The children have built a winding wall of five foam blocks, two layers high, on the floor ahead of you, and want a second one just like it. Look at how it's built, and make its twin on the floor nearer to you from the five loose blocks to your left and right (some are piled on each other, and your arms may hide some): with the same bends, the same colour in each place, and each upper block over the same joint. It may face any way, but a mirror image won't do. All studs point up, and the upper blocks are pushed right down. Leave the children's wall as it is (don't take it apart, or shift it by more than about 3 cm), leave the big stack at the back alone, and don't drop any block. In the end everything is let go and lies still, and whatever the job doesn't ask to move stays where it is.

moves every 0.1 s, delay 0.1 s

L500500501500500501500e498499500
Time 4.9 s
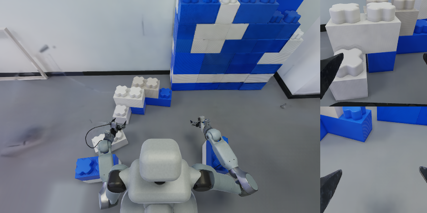C557 R585807424480560578597498526102e632760277 L417806419524526594597500475101e421797262

L499500503500501505500e493498502
L498501506500502511500e485495504
L496499510500502516500e477492506
L496498512500503521500e471489509
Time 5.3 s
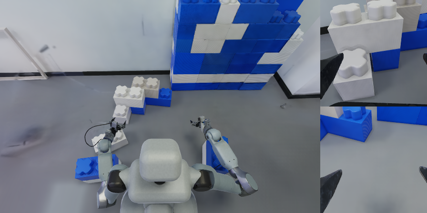C557 R585807424480560578597498526102e632760277 L415806421521530593595514474101e416795264

L495495514501504525500e465485511
L494491516503505529500e460480513
L493488517504506533500e456474514
L494484517505508537500e454468516
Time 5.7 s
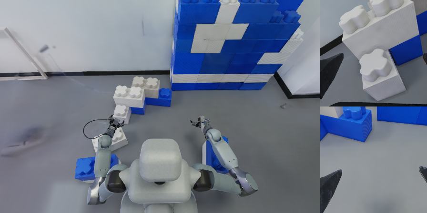C557 R585807424480560578597498526102e632760277 L411803427513534593579553470101e400786268

L496479516507510540500e453462517
L499475515509511541500e453456517
L503474512510513542500e455449518
L509474507510516544500e457442517
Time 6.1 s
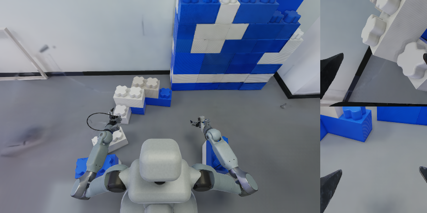C557 R585807424480560578597498526102e632760277 L409792434507528596528591471101e381768275

L514477501511519545500e461436516
L519482494510522544500e467432515
L520492485508524543500e473427514
L519500476507526542500e480423512
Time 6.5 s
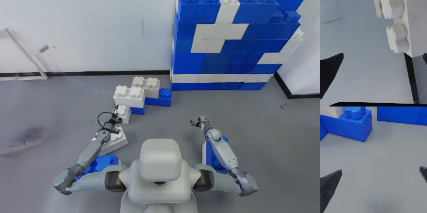C557 R585807424480560578597498526102e632760277 L415782432521521596459590489101e368741281

L515512466504527542500e487421510
L506522456500528540500e495421507
L496528446497528537500e502422504
L482532438493527536500e509423502
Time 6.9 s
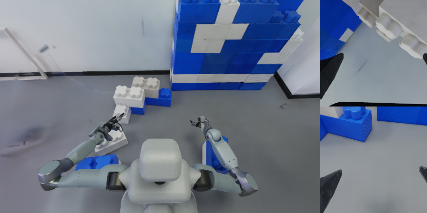C557 R585807424480560578597498526102e632760277 L419788415542537583416551519101e365709284

L470535430489525534500e515427500
L457530425487522531500e521431497
L448524420485520528500e525436496
L442517417483517526500e528442494
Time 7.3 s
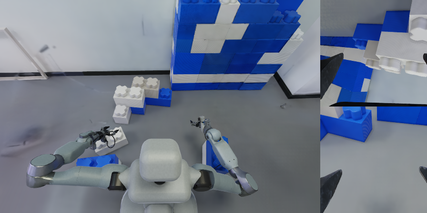C557 R585807424480560578597498526102e632760277 L404801384542570557412516545101e372681283

L438509419483513524500e530448493
L440500421483510521500e531455493
L444493425483508518500e530461493
L450488433485506515500e528468494
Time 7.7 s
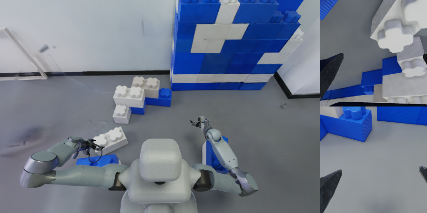C557 R585807424480560578597498526102e632760277 L380802352524592531419502558101e384661281

L458486443487504512500e524475494
L467487452490502509500e520481495
L477489466493501507500e515486496
L487493479495500504500e509492498
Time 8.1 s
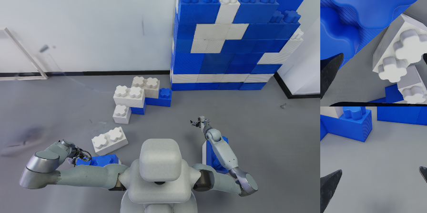C557 R585807424480560578597498526102e632760277 L366797332511598515421499562101e392653279

L497497492e503497499
L500500498
hold
hold
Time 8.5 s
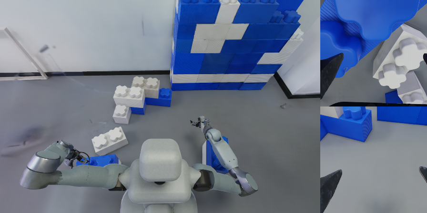C557 R585807424480560578597498526102e633759277 L365796330510599513421500561101e394651279

hold
R500501499499499500500e502497501
R499504496498496499500e507487503
R500508491496492497500e514472506
R503512485493489495500e519458509
R510514479490488494500e521446511
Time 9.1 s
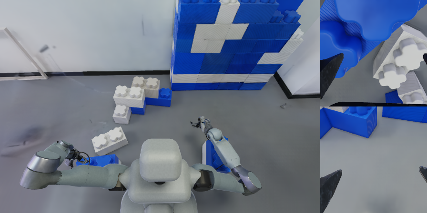C557 R585809420474565572593497536102e637748279 L365796330510599513421500562101e394651279

R518514473488487493500e519436512
R529512467486488492500e515427512
R540507463485489491500e509421512
R549500461485491490500e502418511
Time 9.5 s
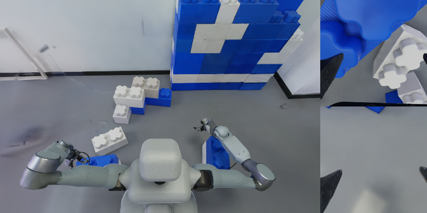C557 R593814407469579553584497554102e642721284 L365796330510599513421500562101e394651279

R558491460485494490500e494418508
R556484461486496491500e487423508
R556476464488498492500e482430505
R551474465489500493500e479440503
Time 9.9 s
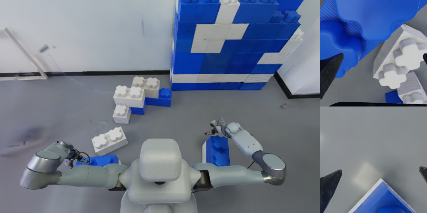C557 R615808391476591534580498560102e639691287 L365796330510599513421500562101e394651279

R544472473491501493500e479451502
R532477479494501495500e483465501
R519485488497501497500e489479500
R509495494e496492500
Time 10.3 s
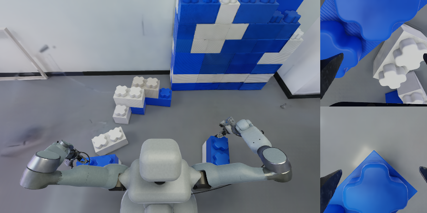C557 R629798383484595526580497560102e633675288 L365796330510599513421500562101e394651279

R502500497
R501500498
hold
hold
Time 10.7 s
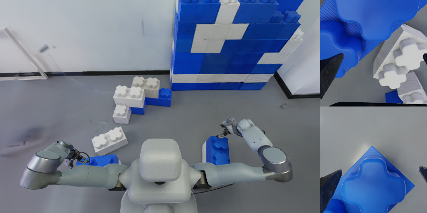C557 R629798382484595526580498560102e632674287 L365796330510599513421500562101e393651279

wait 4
L501508499500500500480
L503516498500500500480
L506530497500500499486
L507539496
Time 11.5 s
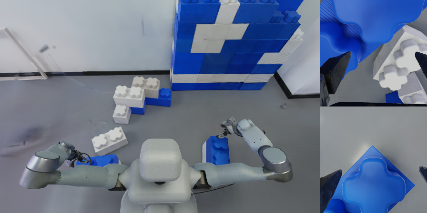C557 R629798382484595526580498560102e632674287 L366802330510598514421499562082e390655280

L505536496
L502529498
L498525500
L497524500
